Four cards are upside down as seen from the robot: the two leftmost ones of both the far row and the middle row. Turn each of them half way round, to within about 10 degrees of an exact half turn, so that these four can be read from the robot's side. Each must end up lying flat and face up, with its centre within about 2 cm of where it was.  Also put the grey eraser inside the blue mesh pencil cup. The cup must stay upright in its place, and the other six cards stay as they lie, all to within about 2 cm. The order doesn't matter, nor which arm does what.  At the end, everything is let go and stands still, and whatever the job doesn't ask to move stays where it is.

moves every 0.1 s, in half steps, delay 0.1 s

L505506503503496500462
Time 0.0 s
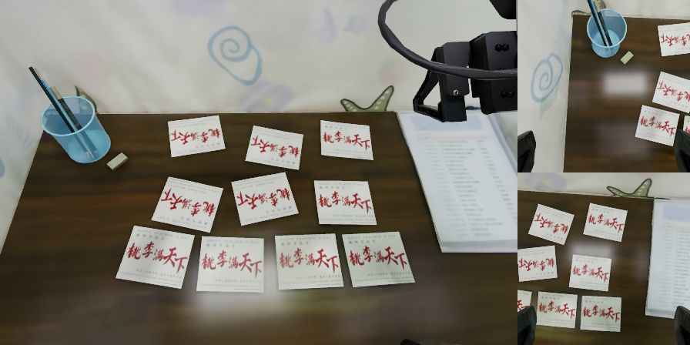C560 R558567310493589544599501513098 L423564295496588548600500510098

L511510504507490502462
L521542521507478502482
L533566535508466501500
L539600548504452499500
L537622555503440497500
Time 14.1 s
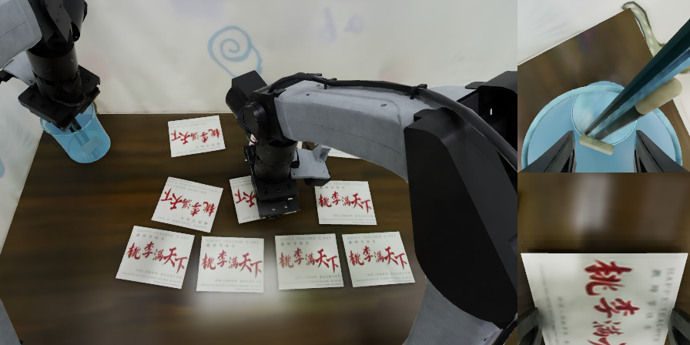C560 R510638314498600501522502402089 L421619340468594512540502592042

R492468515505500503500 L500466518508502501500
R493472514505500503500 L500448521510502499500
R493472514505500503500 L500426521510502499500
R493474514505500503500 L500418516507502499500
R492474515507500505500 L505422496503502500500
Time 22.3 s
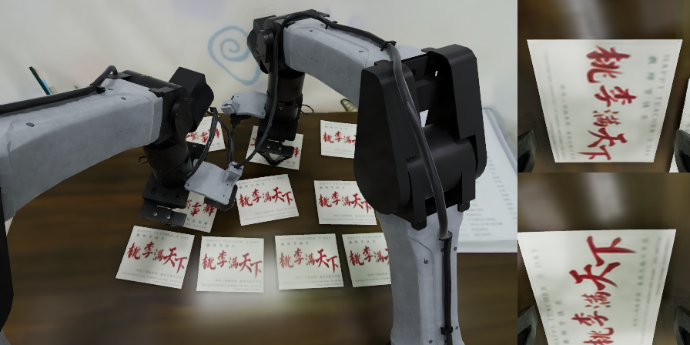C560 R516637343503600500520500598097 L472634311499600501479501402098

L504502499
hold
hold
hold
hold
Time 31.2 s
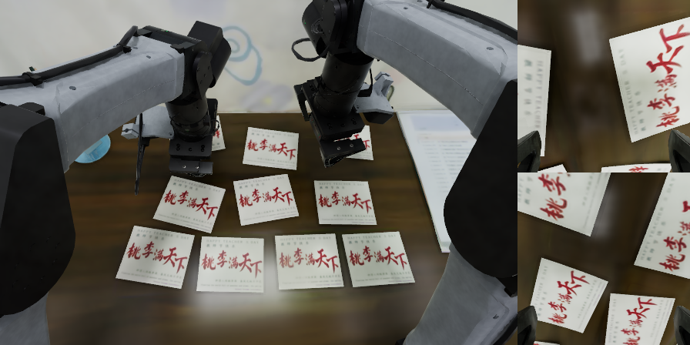C560 R535616330502600504532503405097 L478629334498599516500484599088

R603446451514408464500 L477492599520466501491
R574462470510426472500 L481494570513476499491
R551476479504440478500 L482494550508484501491
R524492495500460484500 L485490532506490500491
R511500501496474490500 L487486522506494500491
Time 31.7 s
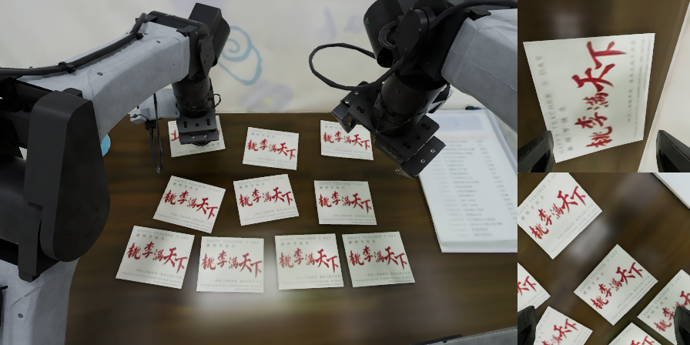C560 R552606320514598517569502428097 L477631348495597523483477596071

R505502506498484494500 L486486515506496500491
R502502506499490496500 L486486515504498502491
R502502506500492497500 L486486512504498502492
R502502506500494497500 L486486512504498502495
R501502504 L489488512
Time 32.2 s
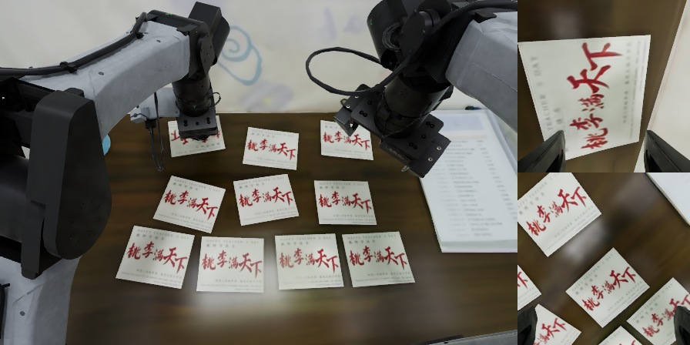C560 R553606320515597517575500434097 L476631348494597523482476595056

L494488511
L498492507
L500496503
hold
hold
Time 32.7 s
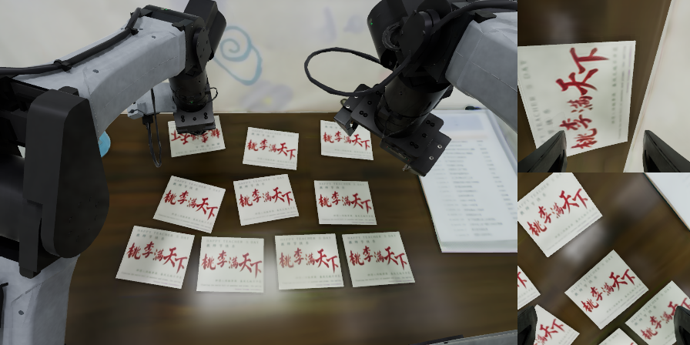C560 R553606320516597518576499435097 L475629350494597525481474595055

L499474511518502500460
L497448521535502501460
L490458528553502507473
L482466534566500515491
L477498528547500517500
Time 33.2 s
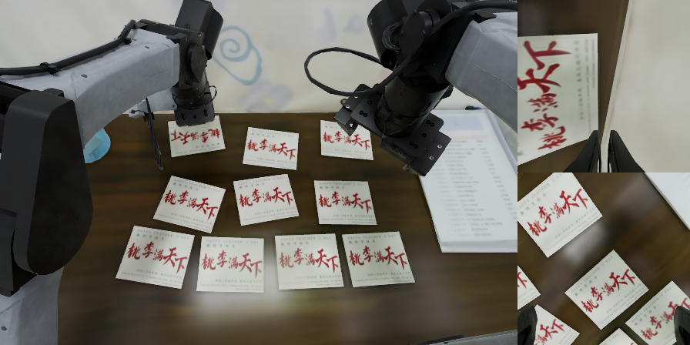C560 R553606320516597518576499435097 L474626358494588548480452585006

L478534514521500519500
L487546509506502513500
L491556508499502511500
L491574492489502509500
L491572484490502506500
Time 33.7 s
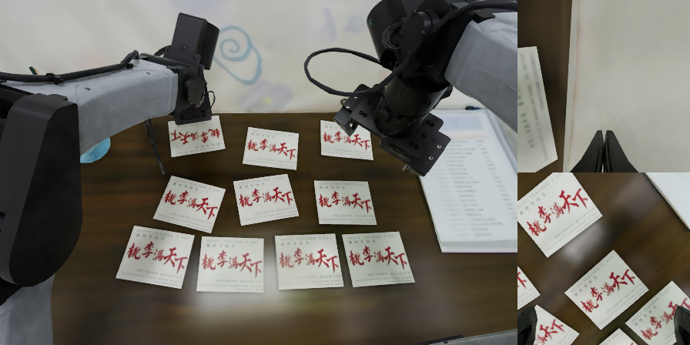C560 R553606320516597517576499435097 L472629364488577562482437575004

L494552484494502505500
L496544483494504505500
L496544480494504505500
L496546477493504504500
L499536477491502502500
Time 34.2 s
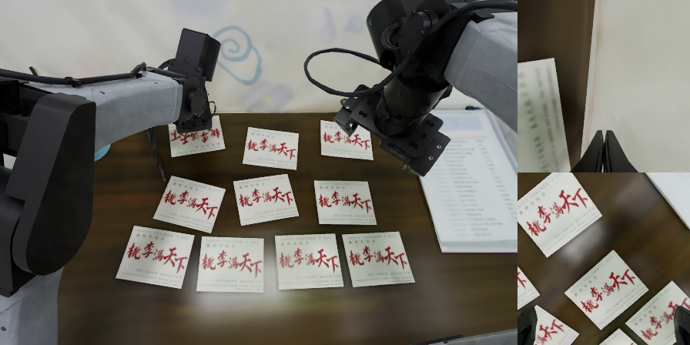C560 R553606320516597517576499435097 L471635363488578561483437576004

L504526480492504499500
L505524475487504501500
L507524465483504499500
L510520465480502496500
L512512468483502493500
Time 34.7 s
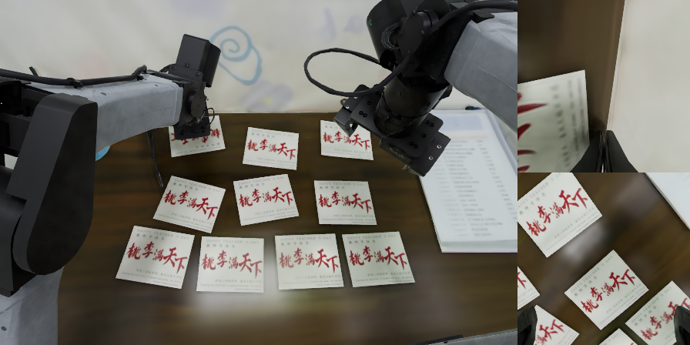C560 R553606320516597517576499435097 L470638360486581556484442580004

L515506468482502492500
L515510463479502491500
L515508466482502492500
L513508470486502491500
L513508475491502492500
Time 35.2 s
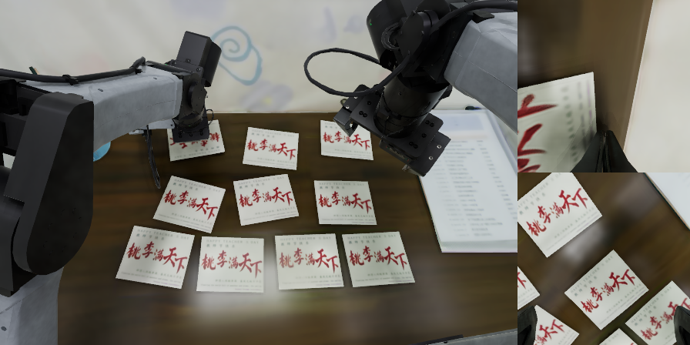C560 R553606320516597517576499435097 L470638356486586548484450585003

L513506478492502491500
L515496487495502491500
L517488496498502491500
L518476500498504491500
L519462507501502492500
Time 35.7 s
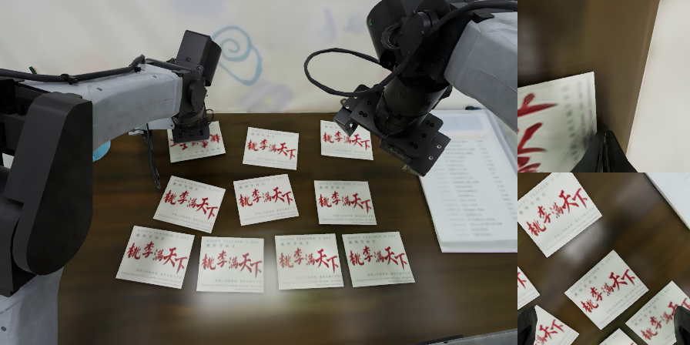C560 R553606320516597517576499435097 L471638355487588546483453586003

L517452514503502492540
L516448521506502492540
L511462501488502489533
L507472481468502485515
L508494451447500482513
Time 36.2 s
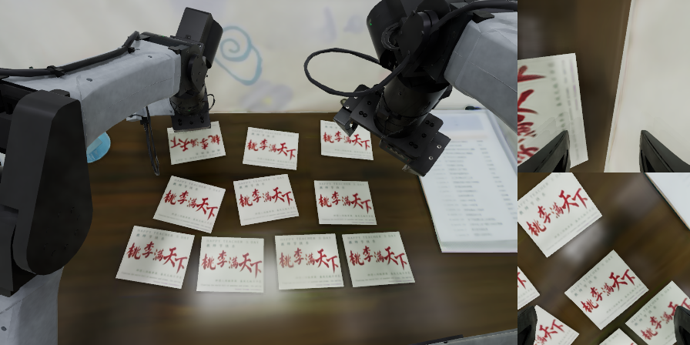C560 R553606320516597517576499435097 L472630355489591540484458589053

L504520428433498481507
L508536424440498483528
L516538436455498481526
L521536460474498485522
L520534483488498486511
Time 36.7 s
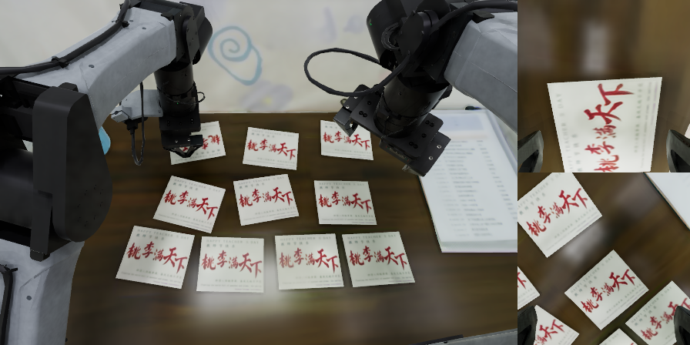C560 R553606320516597517576499435097 L470632341494600502481497598090

L517528498496500490505
L514528501499500493500
L510528496498500494500
L508526491495500494500
L505526485492500497500
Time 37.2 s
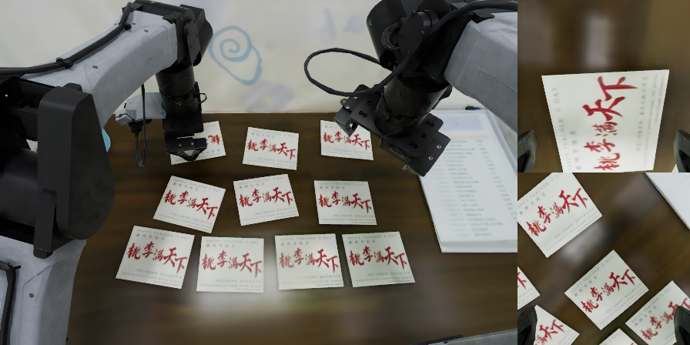C560 R553606320516597517576499435097 L471633342497600503481497598098

L505526485492500497500
L505526485492498497500
L505526485492498497500
L504522489495500497500
L503514492
L502504496
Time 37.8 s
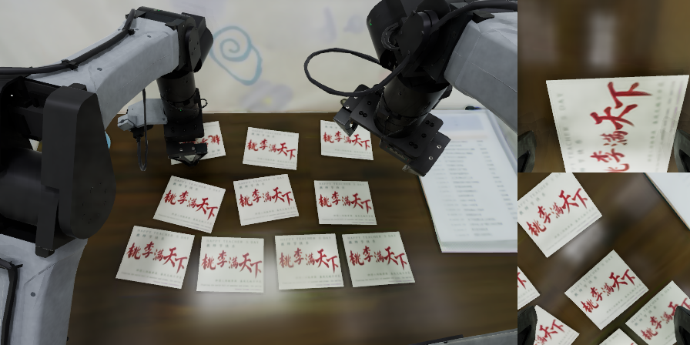C560 R553606320516597517576499435097 L472636340498600500481500598098

hold
L501496502
L500496503
L500496503
L500496503
L500496503
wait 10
L501484502503500500460
L503472500504500499460
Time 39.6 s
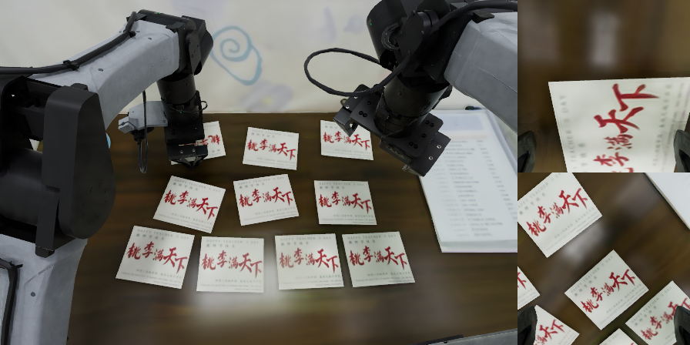C560 R553606320516597517576499435097 L472637340499600499481500598087

L504444505511500498460
L504418507520498499460
L504418523534498502460
L502430536545498506479
L497462540549498513495
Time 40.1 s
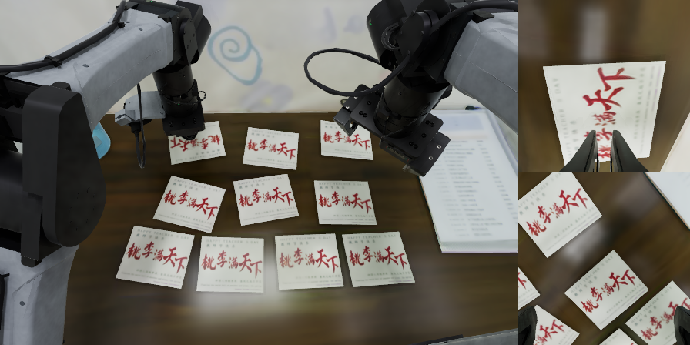C560 R553606320516597517576499435097 L472629344500599511480489597008

L496488535547498517500
L498502531540498518500
L492504528534498518500
L488506526522498516500
L487508522512498514500
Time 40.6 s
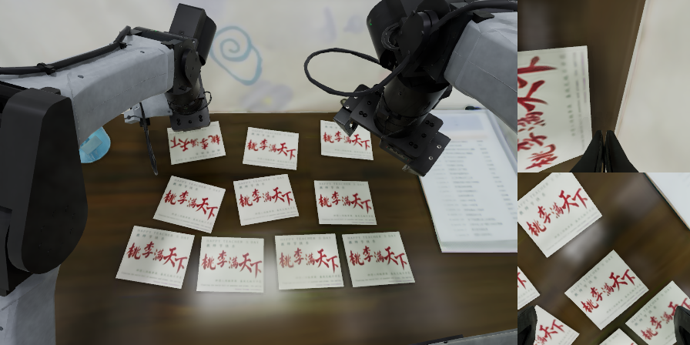C560 R553606320516597517576499435097 L472631355494591541480459589004

L490516519506500510500
L493528519502500509500
L492540509497502508500
L493540504498502507500
L495528504500502506500
